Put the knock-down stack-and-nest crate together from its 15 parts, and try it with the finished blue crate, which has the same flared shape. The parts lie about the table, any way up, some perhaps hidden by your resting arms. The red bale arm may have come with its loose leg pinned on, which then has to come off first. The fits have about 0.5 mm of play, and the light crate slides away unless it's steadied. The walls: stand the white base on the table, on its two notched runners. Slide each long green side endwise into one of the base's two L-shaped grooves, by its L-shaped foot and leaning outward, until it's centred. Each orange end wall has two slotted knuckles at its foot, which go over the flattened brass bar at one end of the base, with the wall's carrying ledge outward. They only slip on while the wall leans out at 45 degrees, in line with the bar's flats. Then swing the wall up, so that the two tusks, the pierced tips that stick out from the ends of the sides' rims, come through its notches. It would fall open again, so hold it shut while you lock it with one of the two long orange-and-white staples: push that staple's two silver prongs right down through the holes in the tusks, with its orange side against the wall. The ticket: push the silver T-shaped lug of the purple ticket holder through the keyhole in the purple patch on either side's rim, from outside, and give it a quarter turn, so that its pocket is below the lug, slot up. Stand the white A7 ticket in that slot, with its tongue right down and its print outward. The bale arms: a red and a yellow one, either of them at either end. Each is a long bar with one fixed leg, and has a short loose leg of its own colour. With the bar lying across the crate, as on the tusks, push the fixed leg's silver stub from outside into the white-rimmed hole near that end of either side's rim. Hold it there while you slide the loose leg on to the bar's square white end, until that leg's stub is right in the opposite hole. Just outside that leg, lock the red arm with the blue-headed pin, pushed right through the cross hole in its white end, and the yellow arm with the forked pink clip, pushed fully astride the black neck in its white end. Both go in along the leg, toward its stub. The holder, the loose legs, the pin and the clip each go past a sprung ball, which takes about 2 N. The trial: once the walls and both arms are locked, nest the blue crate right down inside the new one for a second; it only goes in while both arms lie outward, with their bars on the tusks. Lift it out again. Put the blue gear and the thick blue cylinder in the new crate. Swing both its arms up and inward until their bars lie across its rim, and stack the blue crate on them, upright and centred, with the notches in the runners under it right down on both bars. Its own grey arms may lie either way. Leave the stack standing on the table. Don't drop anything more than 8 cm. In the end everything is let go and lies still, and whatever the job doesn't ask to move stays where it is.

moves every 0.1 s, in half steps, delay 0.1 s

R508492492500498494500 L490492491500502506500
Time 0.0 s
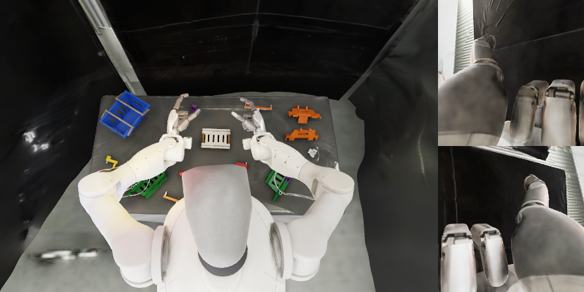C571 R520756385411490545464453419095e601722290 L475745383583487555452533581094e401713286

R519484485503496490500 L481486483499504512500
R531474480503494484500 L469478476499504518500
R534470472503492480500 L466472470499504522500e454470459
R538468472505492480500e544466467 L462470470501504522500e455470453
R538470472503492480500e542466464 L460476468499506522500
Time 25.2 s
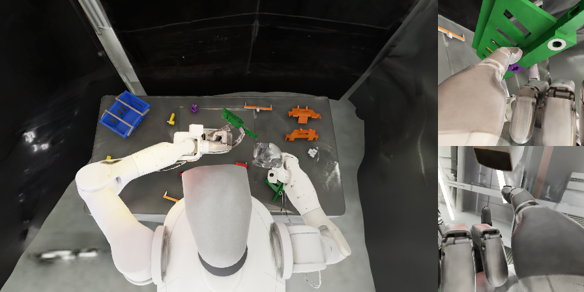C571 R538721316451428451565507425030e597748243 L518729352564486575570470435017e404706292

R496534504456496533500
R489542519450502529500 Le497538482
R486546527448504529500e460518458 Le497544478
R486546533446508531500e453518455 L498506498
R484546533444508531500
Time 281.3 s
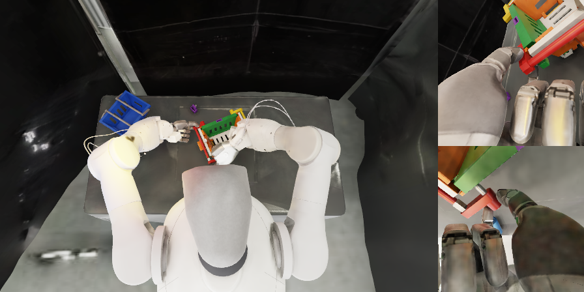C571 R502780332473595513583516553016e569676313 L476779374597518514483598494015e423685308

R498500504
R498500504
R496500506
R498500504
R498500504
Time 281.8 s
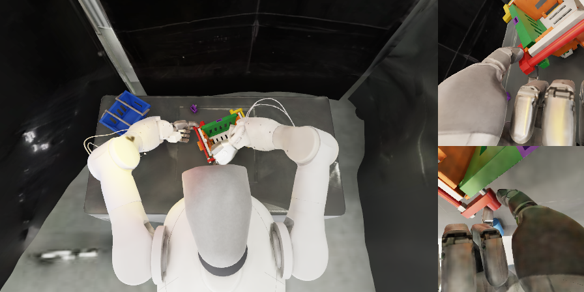C571 R501780333473595513583516553016e568677314 L476779374597518514483598494015e423685308

R498500506
R498500506
R498500506
R496500506
R498500504
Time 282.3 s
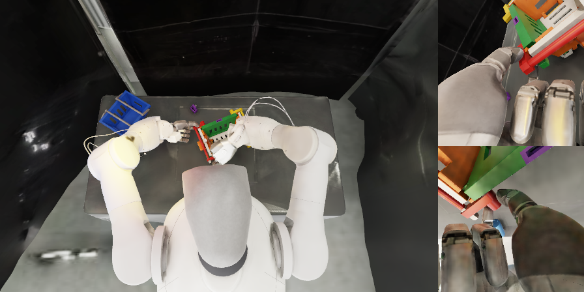C571 R501780335473595513583516553016e567677314 L476779374597518514483598494015e423685308

hold
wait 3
L500500500500500500514
L500500500500500500509
L500500500500500500505
hold
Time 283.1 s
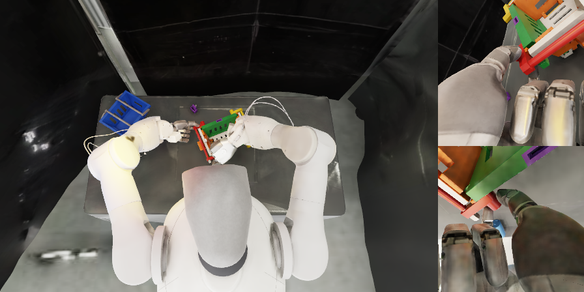C571 R501780335473595513583516553016e567677314 L476779374597518514483598494020e423685308

hold
hold
L500500500500500500523
L500500500500500500523
L500500500500500500511
hold
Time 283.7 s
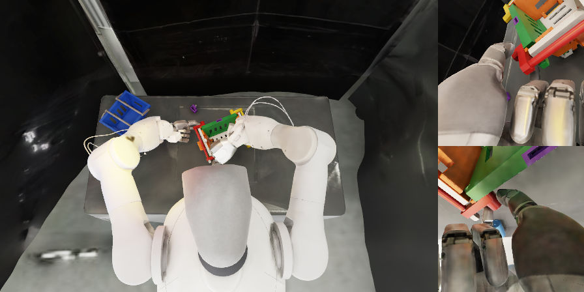C571 R501780335473595513583516553016e567677314 L476779374597518514483598494041e423685308

hold
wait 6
L486494501
L472486502
L460482504502500502500
L452480501502502502500
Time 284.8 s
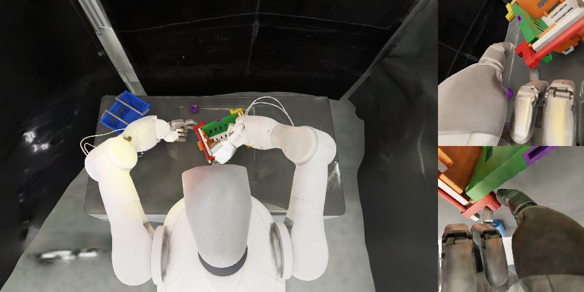C571 R501780335473595513583516553016e567677314 L470776374597518514483598494042e421683306

L442490491511508511500
L435500482521514519500
L428508472529520526493
L420516463536524532493
L416518461538526534493
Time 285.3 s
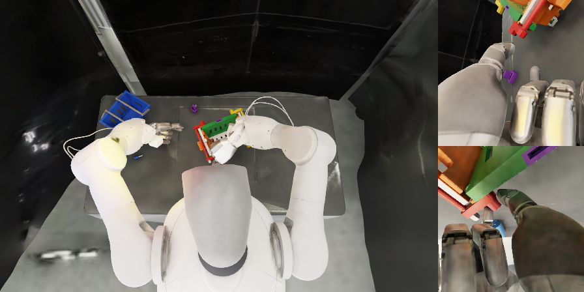C571 R501780335473595513583516553016e567677314 L452777368593536505464591520038e415677303

L416518461540526532500e467480478
L418518461540526532495e465486476
L416518459538526534500
L416516461538526534500
L416518461538526534500
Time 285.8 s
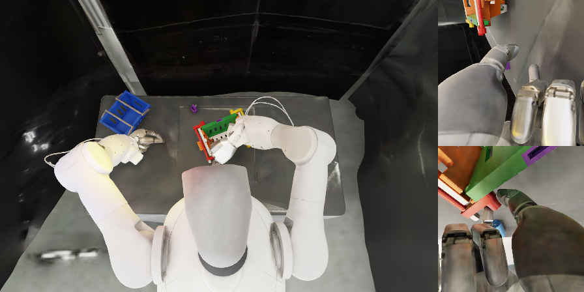C571 R501780335473595513583516553016e567677314 L429782356577564501449560561029e407673297

L418520459540528534500e454510465
L418520459540528534500e443518456
L418520459536524530500
L422520459534522530500
L438516468529518526500e462522462
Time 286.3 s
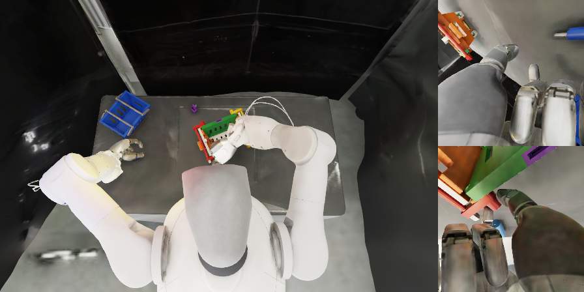C571 R501780335473595513583516553016e567677314 L409787346557582510455520587029e399675290

L453512475521516519500e460522458
L465506486515508511500
L481504491510504507500
L488504493506504506500
L492504494504504504500e480508473
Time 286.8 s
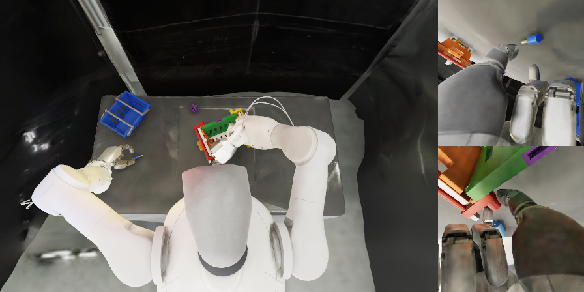C571 R501780335473595513583516553016e567677314 L399790341546587519463500593029e392680283

L496500498e480508473
L494500500
hold
hold
hold
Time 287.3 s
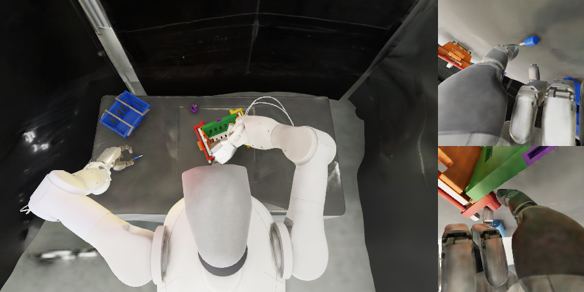C571 R501780335473595513583516553016e567677314 L398790341545587519464498593029e390681280

L500508502
L502514502
L504514502
L504512502e485518479
L504512502e482520473
L498512500
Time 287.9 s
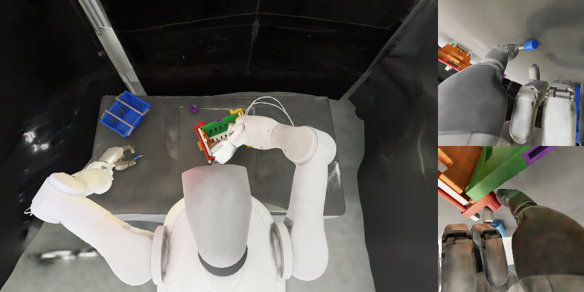C571 R501780335473595513583516553016e567677314 L399793342545587519464498593029e389684279

L502510500
L502508502
L502508502500500498500e491514485
L502506500e489514481
L498508498
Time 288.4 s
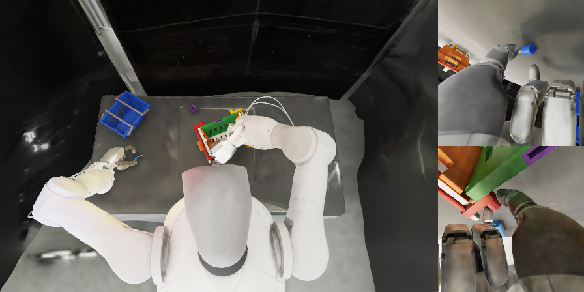C571 R501780335473595513583516553016e567677314 L400795342546587519464499593029e388688277

L502506502
L502506500
L502506500e495510490
L504506502e493512488
L500508500
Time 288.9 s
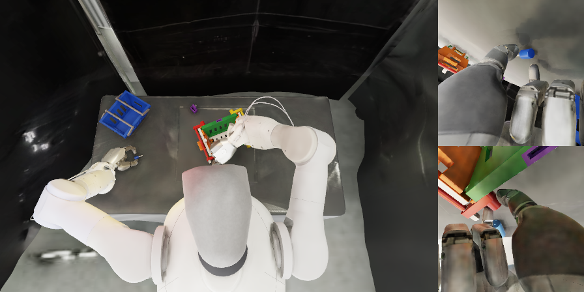C571 R501780335473595513583516553016e567677314 L400797342546587519464499593029e387690276

L502508500
L504508500
L504506502
hold
Le495504490
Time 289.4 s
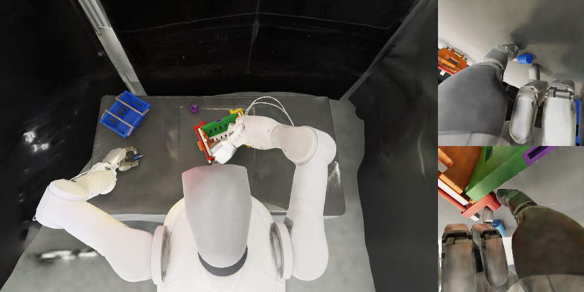C571 R501780335473595513583516553016e567677314 L401799343546587519464499593029e387691276

Le495504490
hold
hold
hold
hold
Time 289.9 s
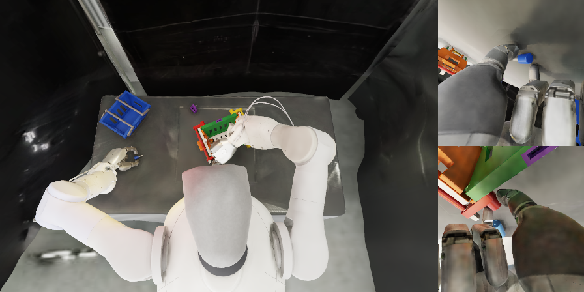C571 R501780335473595513583516553016e567677314 L401799343546587519464499593029e387692275

hold
L500500500498500500489
L502500500498500500489
L502500502500500500495
hold
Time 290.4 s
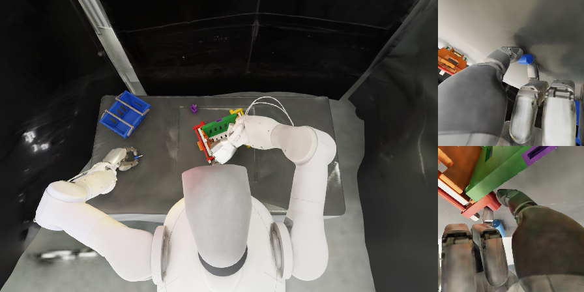C571 R501780335473595513583516553016e567677314 L401799343546587518464499593017e387692275

L502500500500500500484
L502500500500500500485e496504492
L502500500500500500492e496504492
L498502498500500500492
L500500500500500500492
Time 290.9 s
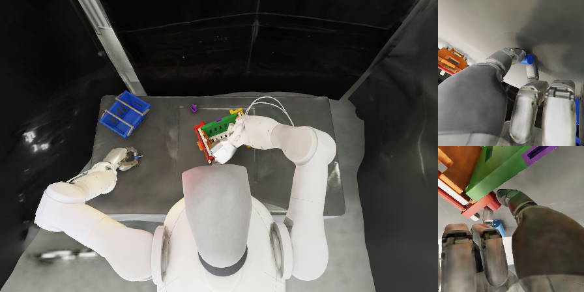C571 R501780335473595513583516553016e567677314 L401799343546587518464499593010e386692274

L502488500
L500476500
L498472502
L500482502
L500482502
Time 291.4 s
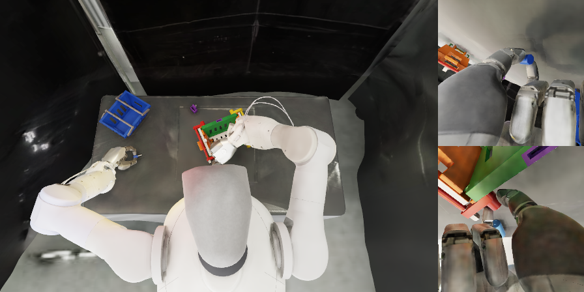C571 R501780335473595513583516553016e567677314 L402794343546587519464499593010e384689271

L500474500
L498470502e486488469
L498482502e489496475
L498494500
hold
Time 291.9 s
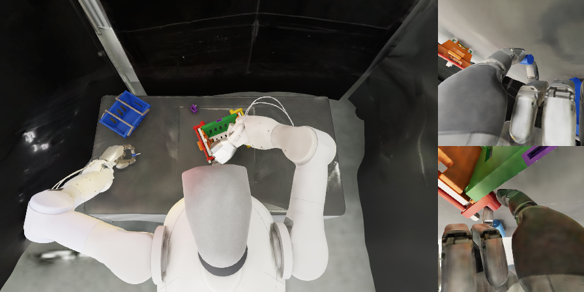C571 R501780335473595513583516553016e567677314 L401789343546587518464499593010e383686267

hold
hold
hold
hold
hold
L514498497496498500492
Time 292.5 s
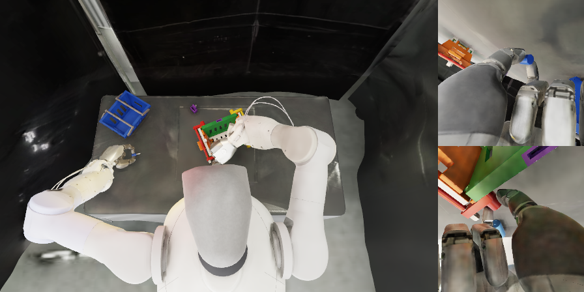C571 R501780335473595513583516553016e567677314 L401789343546587519464499593010e382686267

L526496494492498500492
L549488493486498499492
L567484488480496499492
L585478485476494497492
L599478482472494496492
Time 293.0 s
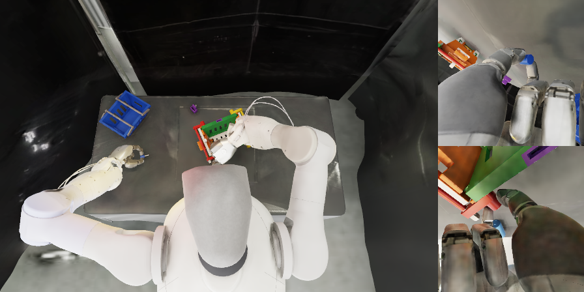C571 R501780335473595513583516553016e567677314 L415787340547588507461513591010e382682267

L603476482470494496492
L603476482470494498492
L605478482470494498492
L605478480470494496492
L605478480470496496492
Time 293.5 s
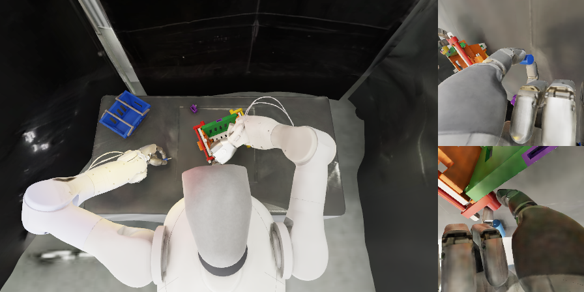C571 R501780335473595513583516553016e567677314 L446781334550585483455542579010e388677276

L605478480468496498492
L603480478470494498492
L601482478472494498492
L585488485476496499492e562480562
L573494490482498497492e565476556
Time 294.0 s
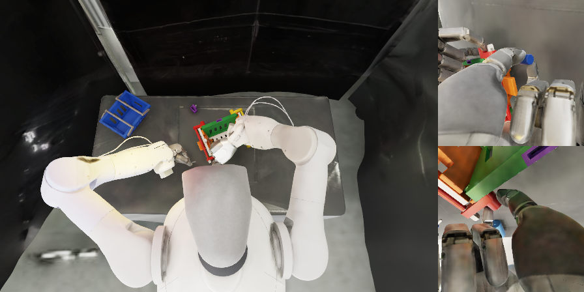C571 R501780335473595513583516553016e567677314 L473776328553576463453563561010e399674290

L550500499490500499492
L532508502
L518508503498500500492
L510504503e535476518
L506502500e529474514
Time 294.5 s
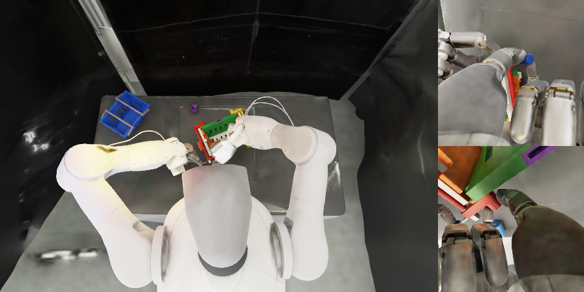C571 R501780335473595513583516553016e567677314 L481777328554573459453567557010e408672298

L504498504
hold
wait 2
L500500500498498496492
L500500500498498494492
Le510490503
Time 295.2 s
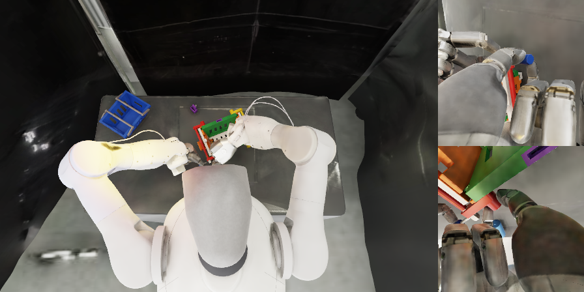C571 R501780335473595513583516553016e567677314 L481777329555573459454568557010e411670299

Le512488505
hold
hold
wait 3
L504500502
L506502504
